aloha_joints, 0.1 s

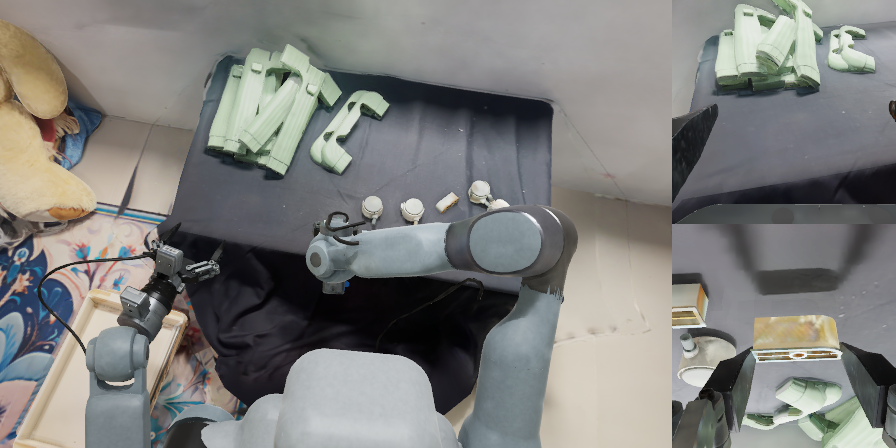R joints -120 -89 79 105 -5 -16 -48, 514 59 53, 59 4 -81, -5 100 2, 55. L joints 97 -63 -73 -135 -39 36 27, 421 328 161, 94 -26 -24, -27 -96 -1, 101. Camera -5 26 1168, 42 3 -91, 10 -100 2
[1.695, -1.100, -1.280, -2.360, -0.672, 0.624, 0.468, 1.00, -2.095, -1.553, 1.383, 1.832, -0.083, -0.276, -0.842, 0.55]

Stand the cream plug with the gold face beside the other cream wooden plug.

[1.695, -1.100, -1.280, -2.360, -0.672, 0.624, 0.468, 1.00, -2.124, -1.554, 1.383, 1.828, -0.098, -0.294, -0.841, 0.44]
